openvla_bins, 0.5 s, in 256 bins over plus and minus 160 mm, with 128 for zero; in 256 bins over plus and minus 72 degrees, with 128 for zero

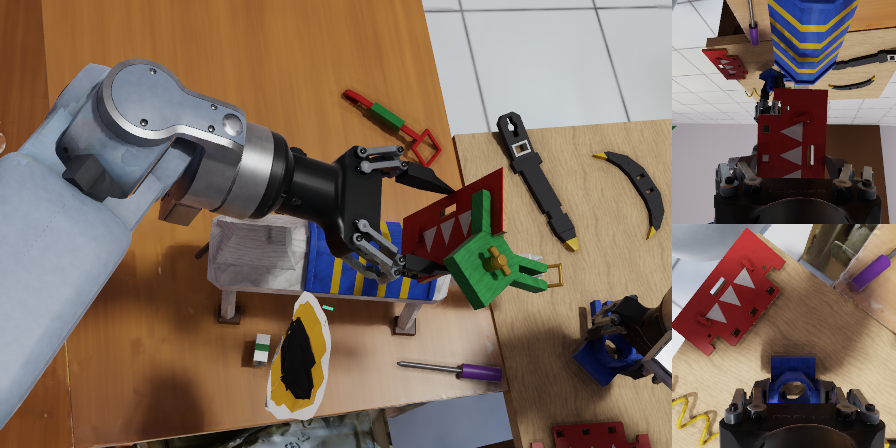R 315 151 898, -14 34 93, -69 -71 15, 50. L 99 6 680, 86 24 45, 6 -92 38, 74. Camera 872, 14 -34 -93

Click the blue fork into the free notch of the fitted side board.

129 122 114 128 127 128 19 127 126 127 128 128 127 81
